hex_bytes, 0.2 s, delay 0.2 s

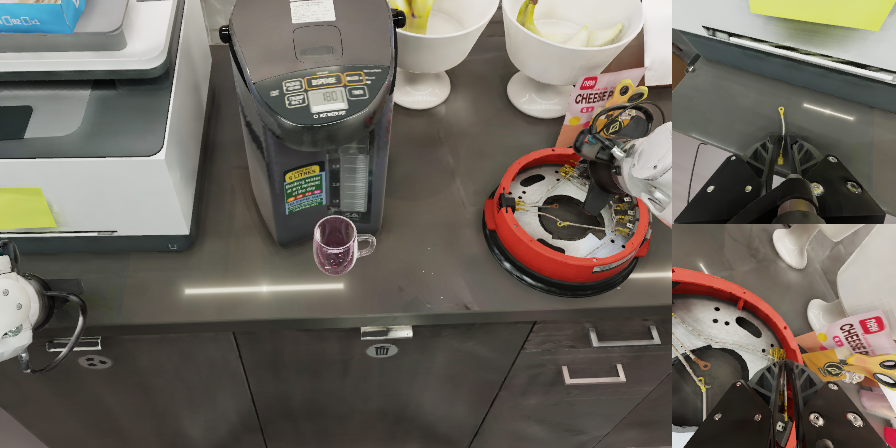R 373 796 662, -11 75 65, 49 -53 69, 0. L -419 849 453, -19 85 50, 93 0 36, 12. Camera 869, 0 82 57, 100 0 0

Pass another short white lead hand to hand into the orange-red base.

7F27F6821800800800FFF7EC7FF81C800800800DAB
